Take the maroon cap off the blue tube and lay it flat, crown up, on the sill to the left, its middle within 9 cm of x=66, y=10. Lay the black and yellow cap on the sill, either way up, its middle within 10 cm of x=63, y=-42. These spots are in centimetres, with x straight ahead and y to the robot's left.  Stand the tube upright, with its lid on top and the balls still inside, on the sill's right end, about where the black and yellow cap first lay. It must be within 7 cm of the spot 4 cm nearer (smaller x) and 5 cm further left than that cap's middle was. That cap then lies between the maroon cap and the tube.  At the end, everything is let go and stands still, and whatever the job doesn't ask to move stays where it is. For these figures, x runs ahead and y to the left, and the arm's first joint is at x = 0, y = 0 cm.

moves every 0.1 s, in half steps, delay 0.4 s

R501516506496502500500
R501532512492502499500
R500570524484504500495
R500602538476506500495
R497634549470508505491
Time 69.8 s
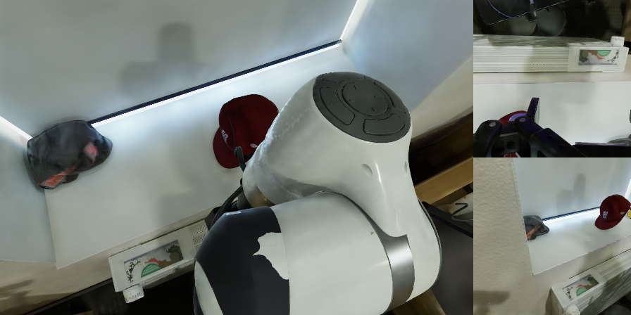C567 R498623275479598496411479460088e547565164

R491654553465508511495
R485664552466506523491
R483664552469508531495
R481658550476510541490
R479652550482512546494
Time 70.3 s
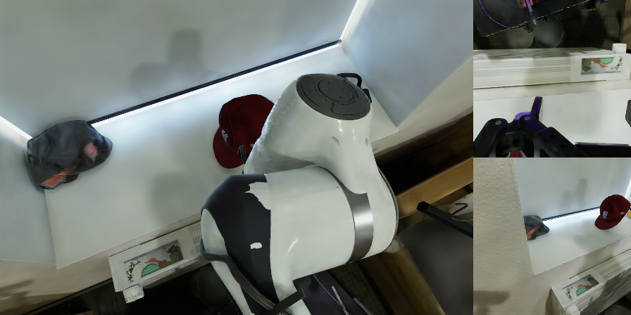C567 R499638279479597485409475467080e543560174

R477642556493516553490
R476636563502520556495
R479624574511526555491
R486618584521530552495
R495604595531536547491
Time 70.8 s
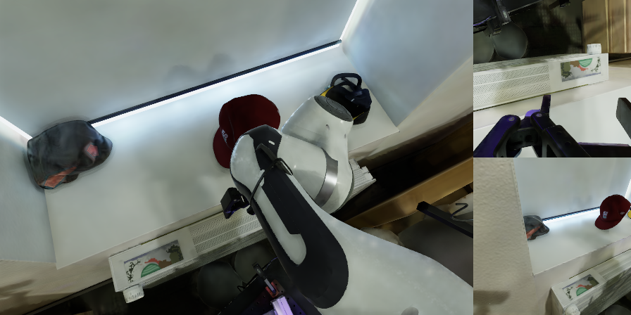C567 R495667286455584470417448480067e533554200

R504592602537538545495
R521580608544544536491
R531572613547548530495
R545564610548550519492
R555556605549552511500
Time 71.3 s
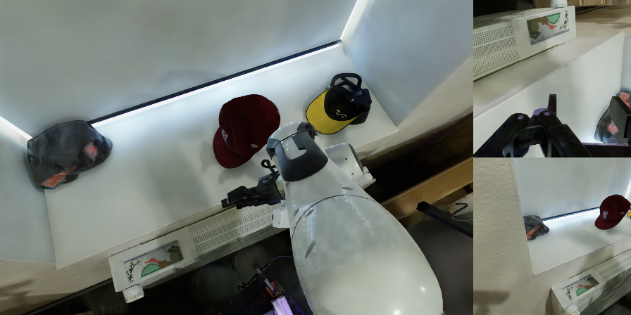C567 R490688298423563491438422489054e516558227

R557548591545548504494
R556540577538544498500
R544528554530534497500
R532516539524526498500
R516504524516514500500
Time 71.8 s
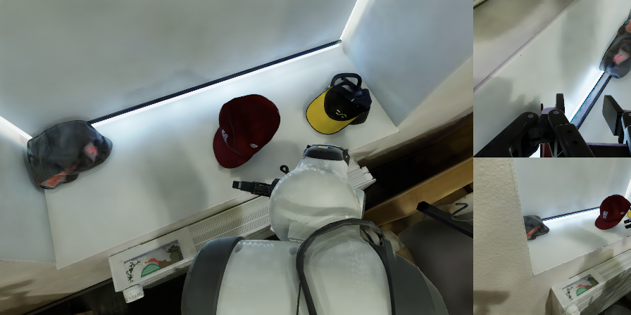C567 R497702317419547534446417485042e510568245

R507496513512508501500
R503492508508504501500
R503490508508504501500
R501490506508504501500
R501490506508502501500
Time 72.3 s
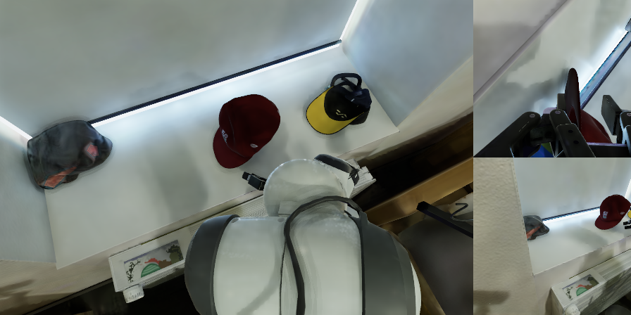C567 R504708326428543554441421484040e509574252

R500492502506502501500
R502494500
R502496498
R500496498
R498496498
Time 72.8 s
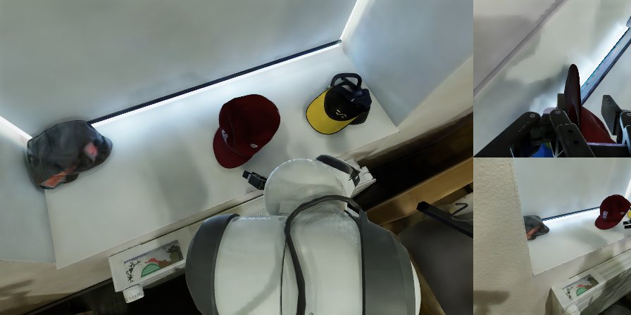C567 R504708327428542556441421483040e509574252

R498496500
R498496500
R498496500
R498496500
R498496500
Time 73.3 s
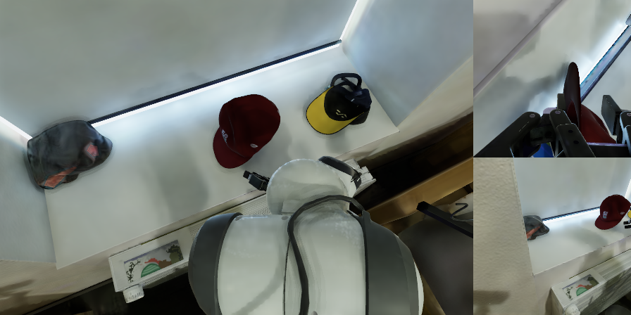C567 R505707327428541557441421482040e510574252

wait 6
R491508511
R480514520
R465522536496500500500
R454532547
R453540551
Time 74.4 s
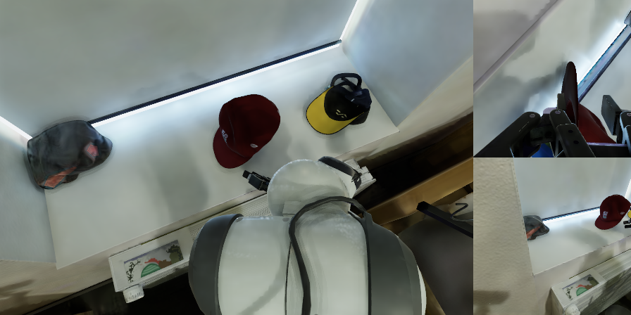C567 R504707327428540557441421482040e510574252

R455548551494498499500
R462552544492498499500
R470552539492498497500
R483546530492498497460
R492538521492500497461
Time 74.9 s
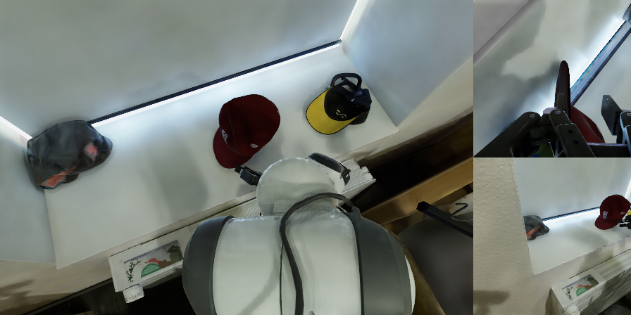C567 R497707332428538558442420481040e508575253

R498532516492500499463
R501528512492500499473
R501526512494500499481
R499524512494500499491
R499522510
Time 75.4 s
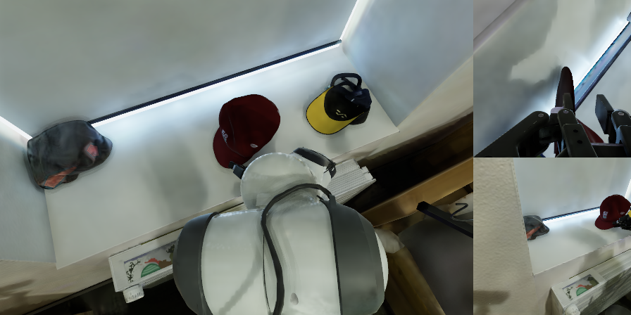C567 R492710336428539557442421481024e505578256

R497516506
R496512502
R498508498
R502504496
R503502494
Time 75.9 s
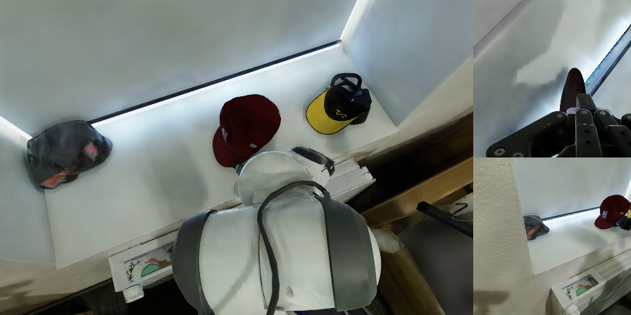C567 R493713337428540557442420483001e504580257

R506502495
R506502495
R501482494
R499462492
R493416491
R487370487
R480336482
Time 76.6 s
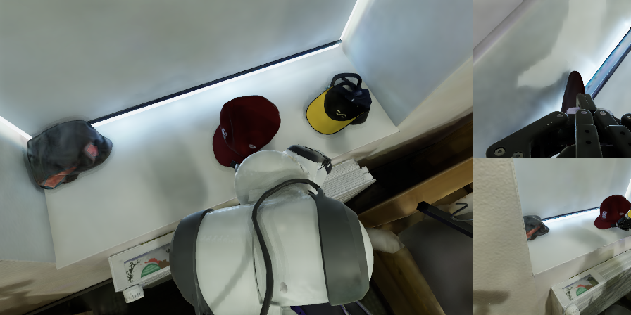C567 R492714338428541556442420483001e503580257

R476314478505498506500
R477334474505498506499
R483362472505498508500
R487406471505498506500
R491440473505496506499
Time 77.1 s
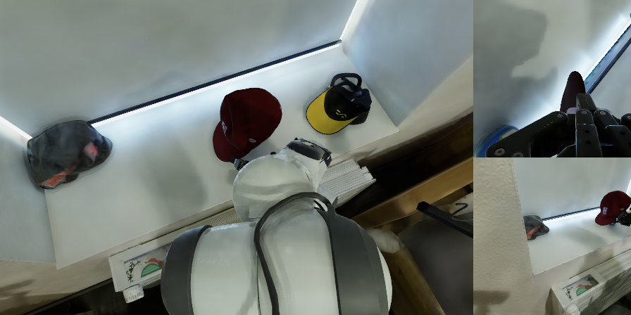C567 R491703339430544556439422485001e504573250

R494462477504496504500
R494472482502494504500
R495472486504494502500
R495470488504494502500
R497470490504496504500
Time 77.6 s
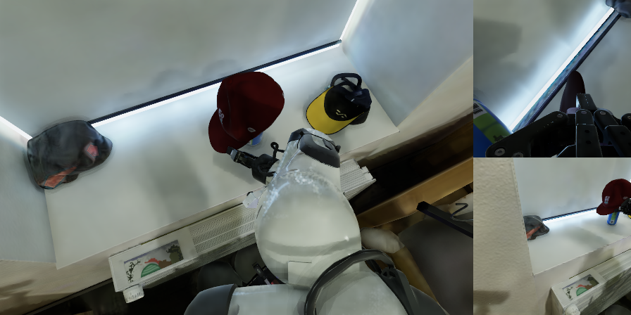C567 R489687338430542557440421486001e510562236

R499476492
R499484494
R500494498
R500500500
R502504502
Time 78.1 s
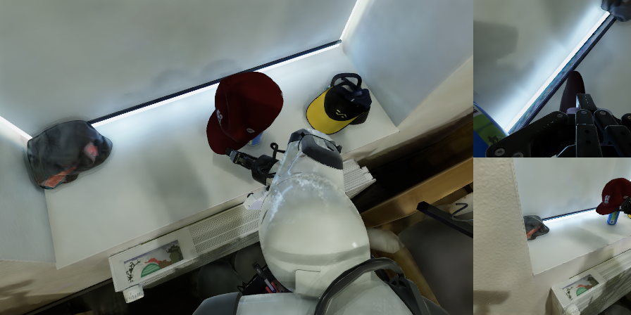C567 R489685336429542556441421484001e511561234

R502504502
R502504504
R500504504
R500504504
R498504502
R498504502
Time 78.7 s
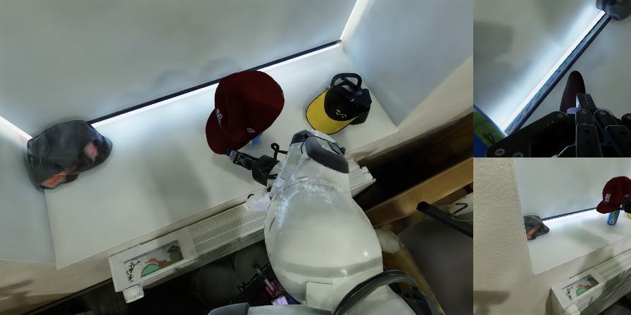C567 R489683335428541556442420483001e512560232

R498504502
R498506502
R498506502
R498504502
R500502504
R500500504
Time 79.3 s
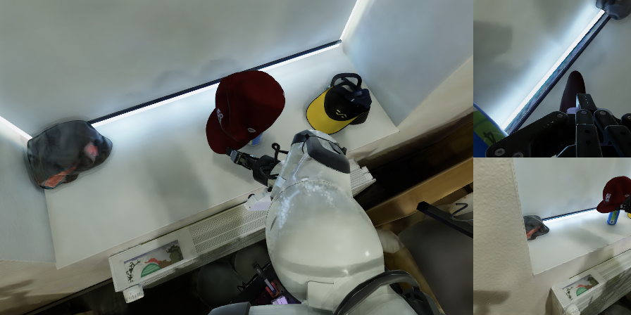C567 R489682335428540556442420483001e513560232

R501500506
R500500504
hold
hold
hold
hold
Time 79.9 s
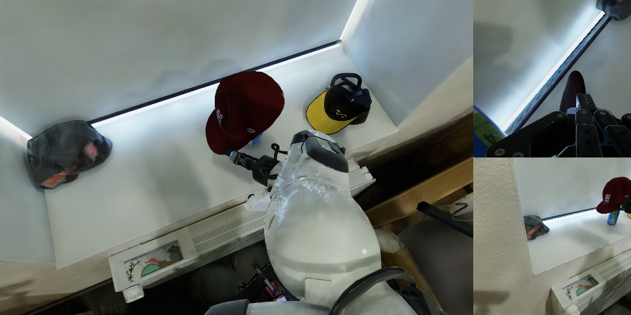C567 R489683335428541556442420483001e512560233

R487500489
R472500479500498502500
R439502454499496506500
R413506430497494508500
R384510405495492515500
R366510389496490517500
R362512381496488520500
R364514381496486522500
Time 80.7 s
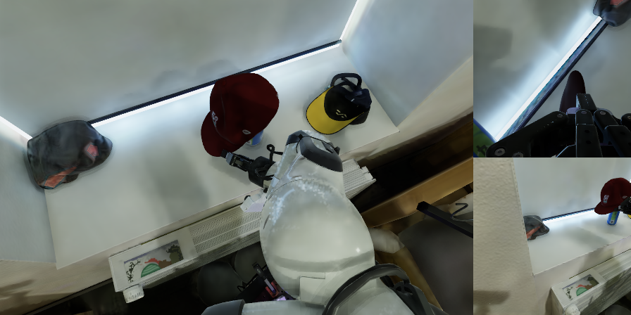C567 R484684333426541554443419483001e511561233

R368520384494486523500
R372530388494486523500
R375542392492484523500
R377552394490482525500
R377560398490482525500
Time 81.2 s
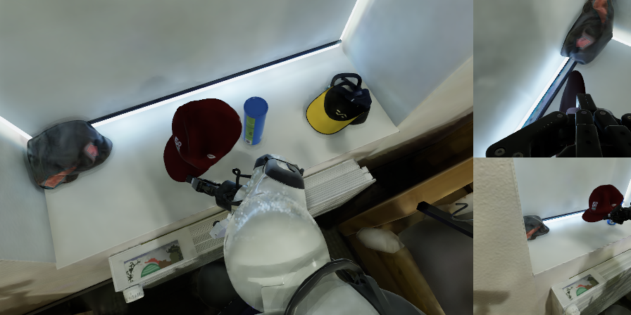C567 R458688314416533543456412481001e506561232

R380564401490482525500
R378568406490482523500
R374570408492480523500
R373570410492480523500
R373572412492480523500
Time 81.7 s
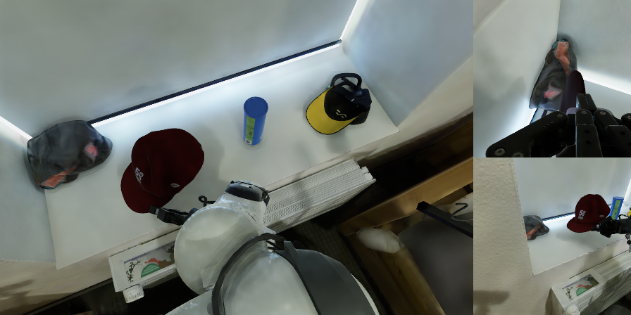C567 R433694293406519529476405482001e495567238

R392584426494484521500
R412596440496488517500
R444606465497494510500
R468608485
R486590497
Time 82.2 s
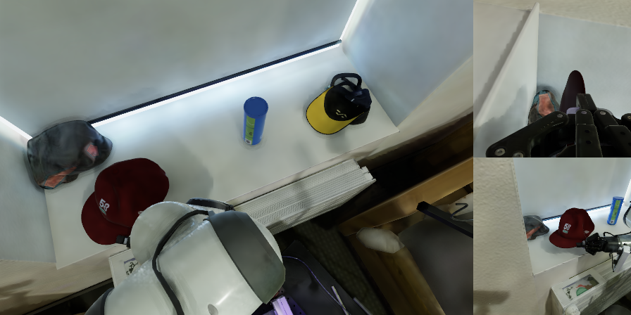C567 R409703274401503514495401487001e481583247

R494570503
R496542502
R496524502
R498512500504502498538
R500508500502502496538
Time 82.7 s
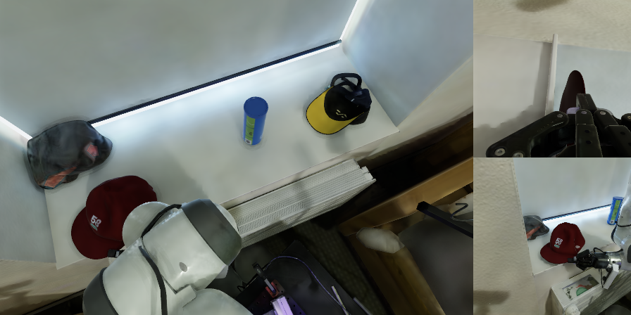C567 R400719268400497509503400490001e471601254

R502508498502502496536
R502508496502502496527
R502508496502500496518
R501508494502500496510
R503508494
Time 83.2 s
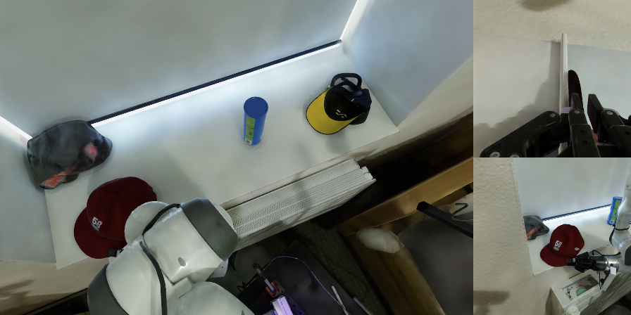C567 R399722269400496509503401490016e470605256

R504506496
R504504498
hold
hold
hold
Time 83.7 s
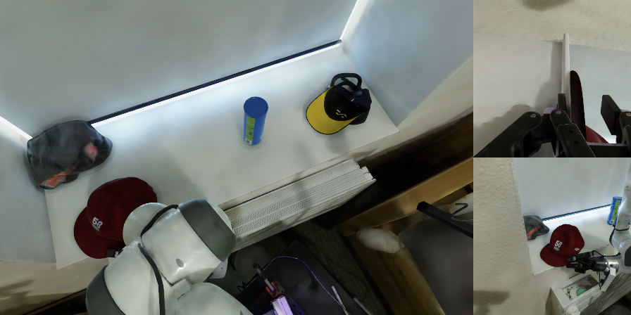C567 R399723268401496510503401489039e469606255

hold
hold
hold
hold
hold
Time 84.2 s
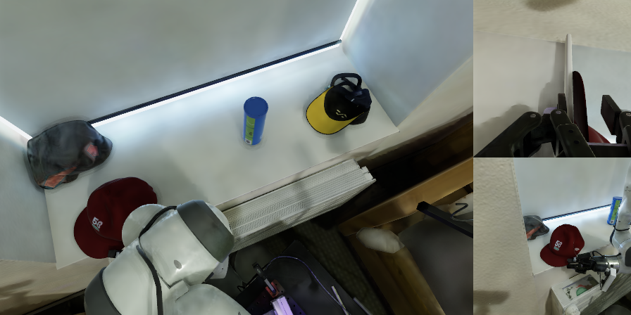C567 R400724268400497509502401488039e469606255

hold
R500496500
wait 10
R507500493499500492500
R517500486498500484500
R535496472497500470500
R549490463496500460500
R551484467496502460500
R546476475494502464500
R542468500493504475500
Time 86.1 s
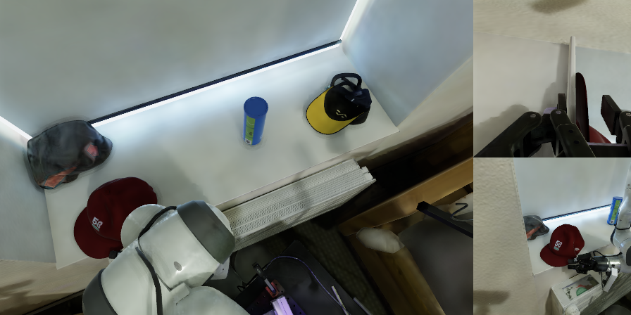C567 R401725267400503509496401489039e470602254

R540464520490504483500
R558452555486508485500
R576442575482508484500
R598432595480508480500
R613422607478508478500
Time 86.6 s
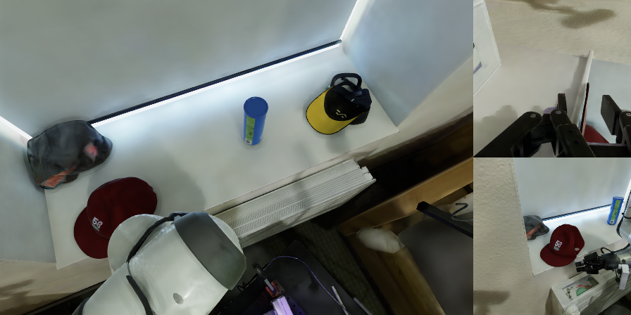C567 R410724262404525508474404491039e474587246

R626422612480512478500
R634428611482514478500
R637440605484516477500
R639450601484516476500
R641460601486516475500
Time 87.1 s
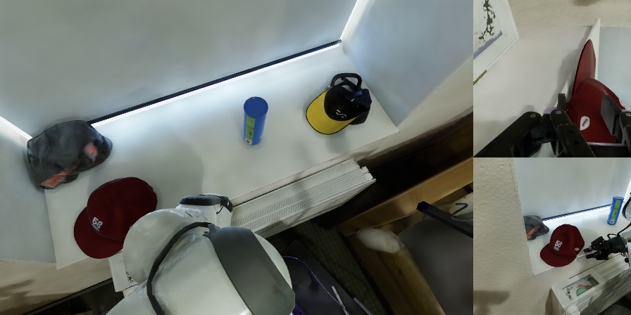C567 R426716277409540509460408503039e484574240

R639468603487516475500
R641474609489518475500
R642480611491518475500
R646486610491518473500
R647490608491520473500
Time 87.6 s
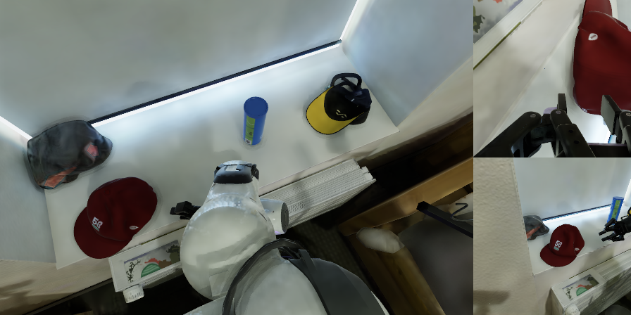C567 R453706297418556514446417517039e500564235

R649494608493520473500
R651498606493520475500
R655504603493520475500
R659512603493522473500
R663518601493522471500
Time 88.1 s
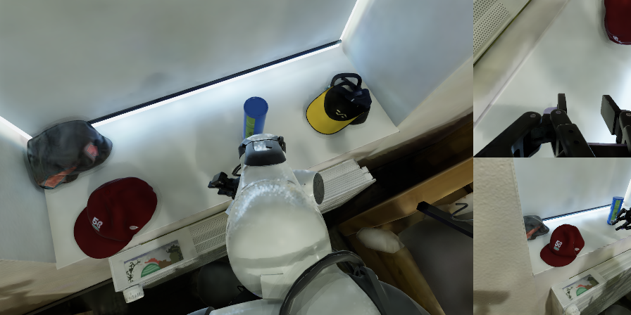C567 R481703315432570522436429529039e507562234

R665522600495522470500
R666522598495522470500
R668522596495522470500
R670520592495524468500
R672518590495524468500
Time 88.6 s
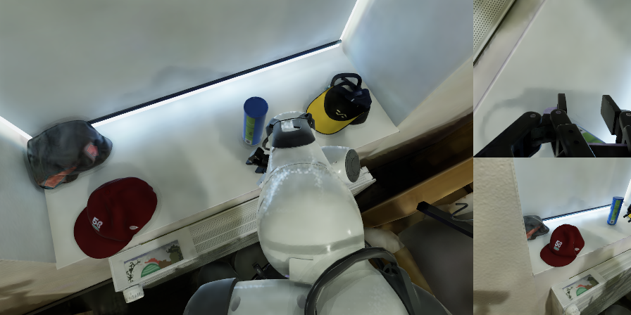C567 R510699332448579531432439541039e510563237

R671516584497524468500
R673514581497524470500
R674512577499526470500
R674510573499526470500
R657510567499522472500
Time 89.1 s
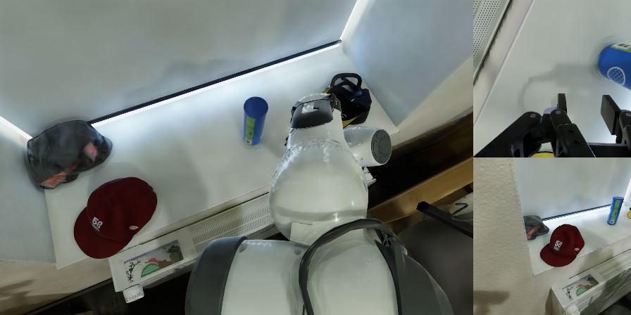C567 R541698346469586540431451553039e511568246

R641512560498520476500
R608516552496514480500
R583520542496508484500
R550524533495502488500
R528526523493500493500
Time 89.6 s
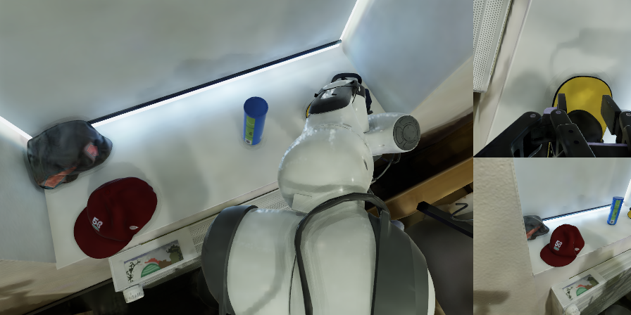C567 R572695357492588546435460565039e513575254

R516524519493498495500
R512524515493496495500
R509522513493496495500
R509522513494496497500
R509520511496498496500
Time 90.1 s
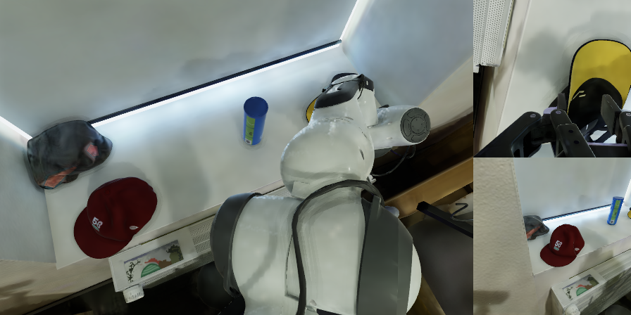C567 R584694361501588547438463569039e514580259

R507518507
R502512504
R498504502
R496498502
R494494501
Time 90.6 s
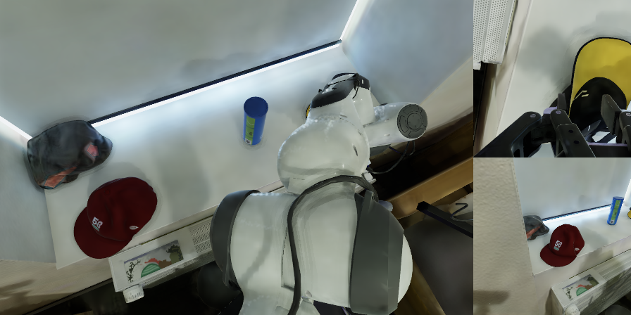C567 R585696363502589546436466569039e513582260

R494494499
R492496497
R492496497
R492496497
R494494497
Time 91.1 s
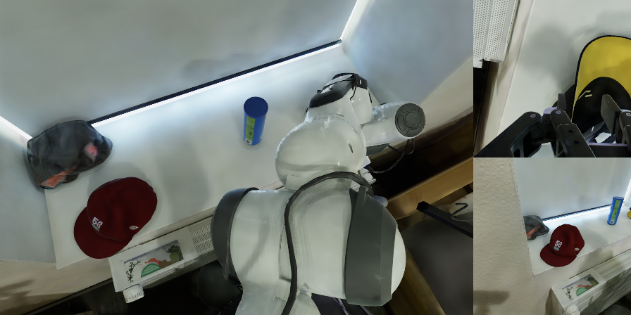C567 R586698363503589545436467569039e513584262

R496494496
R498494496
R498496496
R497500494
R497502494
R497504494
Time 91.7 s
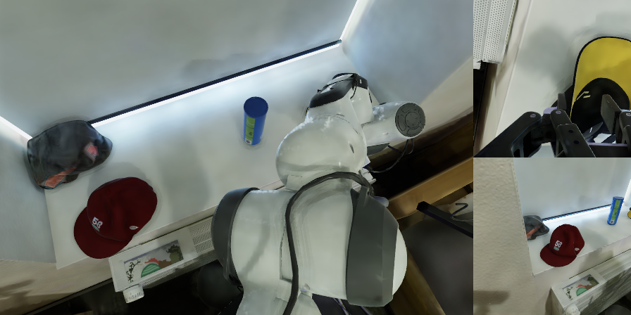C567 R585697364502589545436467569039e513584262

R500502496
hold
hold
hold
hold
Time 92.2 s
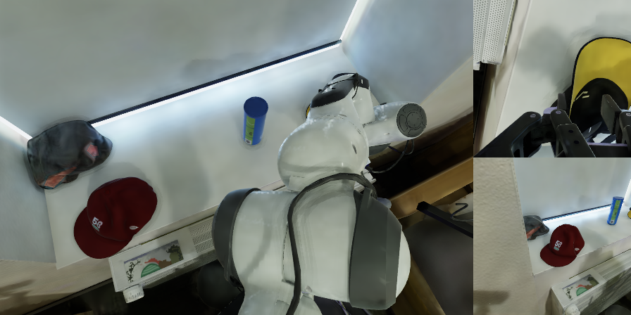C567 R585697363502589545436466569039e514583261

R500516504
R501532510
R504556518
R509576527
R518582536
R523582546501502494500
R525574548503502494500
R525566548503502494500
R522548540505502493461
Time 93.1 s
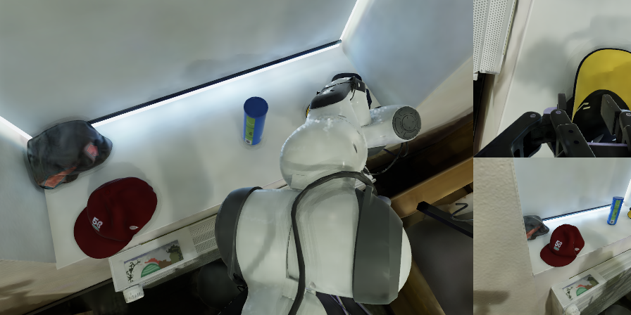C567 R582702363499590544437465569039e515585263

R521534532505502493461
R519524526505502493464
R518518522503502494473
R518516520503500494482
R518518518504502496492
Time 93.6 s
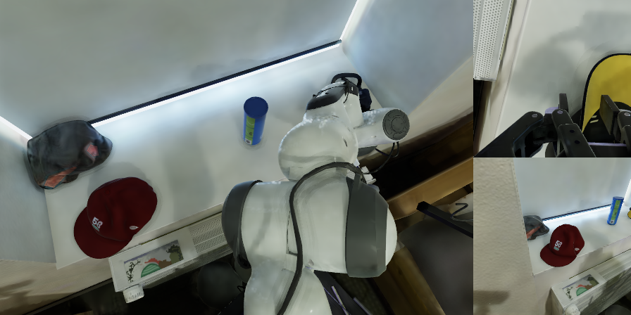C567 R583712367499590543437466570032e517592268

R516520515
R513520509
R508516503
R502512500
R498510496
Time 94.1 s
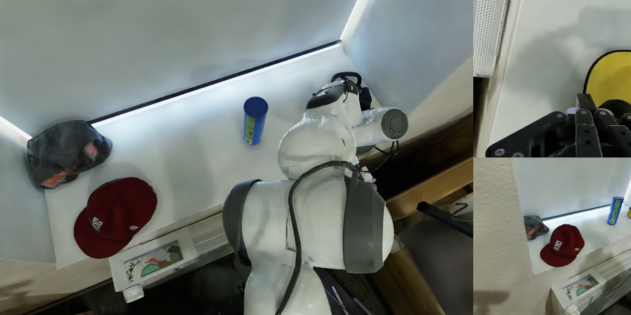C567 R584712369500589545437465570002e517594269

R495508494
R495506494
R495504494
R493488495
R491474493
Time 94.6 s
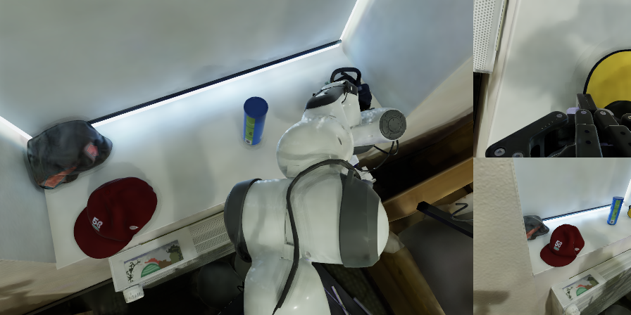C567 R586714371502589546437466570002e517596270

R487440491
R481406490
R477382486
R472366481
R469378475499502508499
R471396471499502508499
R475426470499504510499
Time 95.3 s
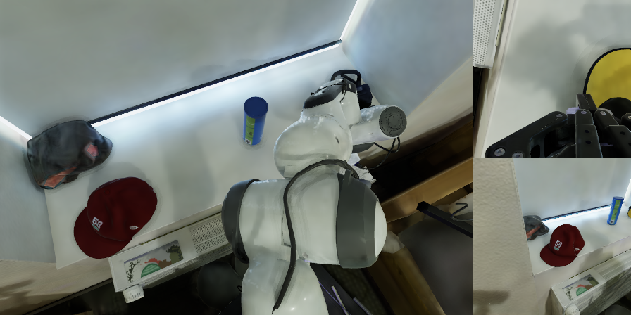C567 R586710372504589545435467569002e516595269

R479448472499504510499
R483462474499504508499
R486466475499504508499
R486464479499502508499
R484462481499502508499
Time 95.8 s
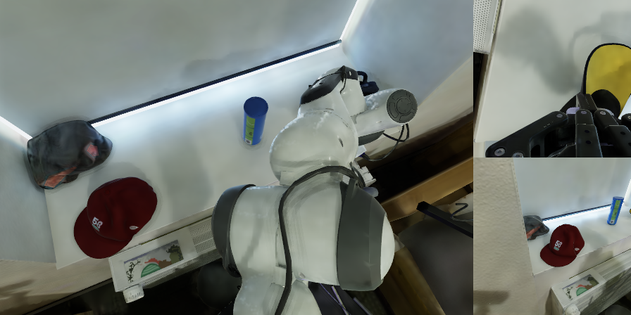C567 R584696372504589546434468568002e513587264

R485462487501502508499
R487466493503502506499
R492474497
R496486498
hold
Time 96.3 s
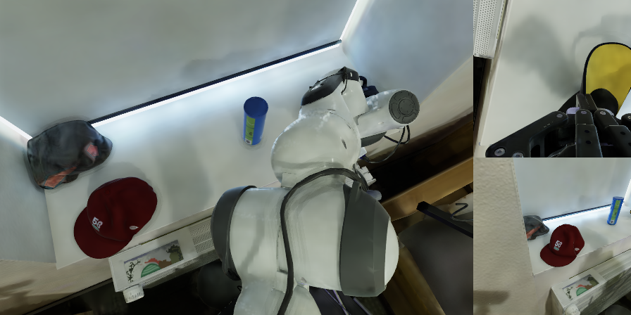C567 R584696369503590544436468569002e513586263

R502504502
R502506504
R503506506
R505504506
R505504506
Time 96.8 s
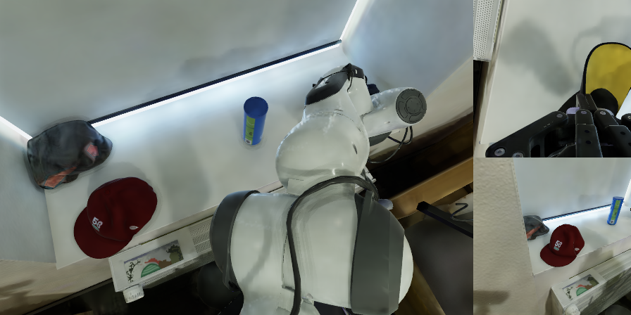C567 R582691368501589546437465569002e513582260

R507504505
R507504505
R507504505
R507504505
R505502508
R505500508
R505498508
R504498504
R504498502
hold
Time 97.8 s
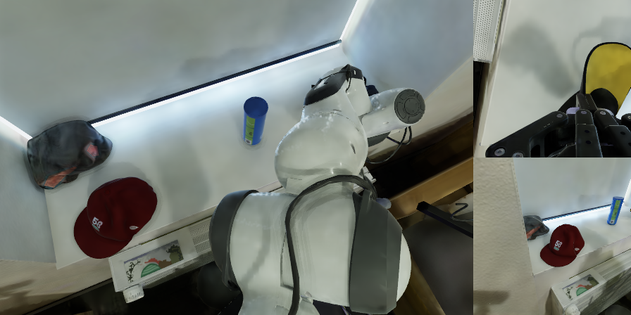C567 R582692368501589545437466569002e513582260

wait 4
R484490506502502500499
R471480509502504500499
R434456521506510501499
R398434526510512501499
R364410531512516501499
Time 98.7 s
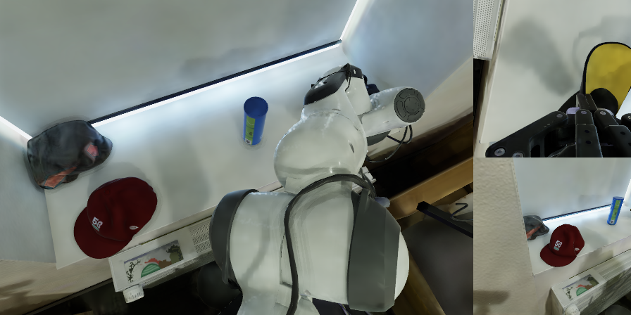C567 R582692369502589545437466570002e512582260

R344396527514518503499
R335394516514520503499
R334400508515520505499
R335412498513520505499
R337422494513520505499
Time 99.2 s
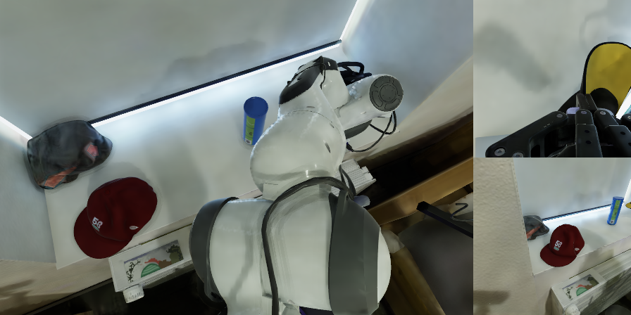C567 R570683377507586550442463572002e506581258

R336432488513522505499
R334442486512522503499
R333454482512520503499
R335464482512520499499
R337476480510520497499
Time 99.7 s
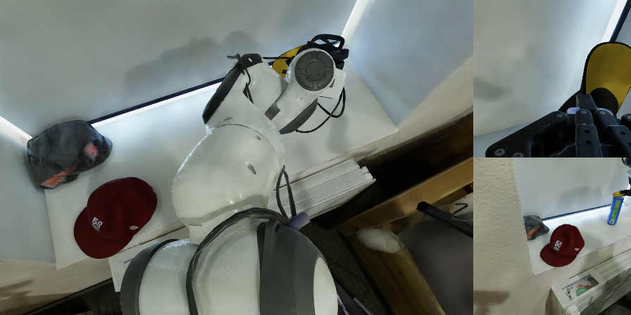C567 R537664384513580558452454575002e489576246

R339484478510520495499
R341494474508520495499
R341498474507520493499
R359500476507518493499
R375502478507516493499
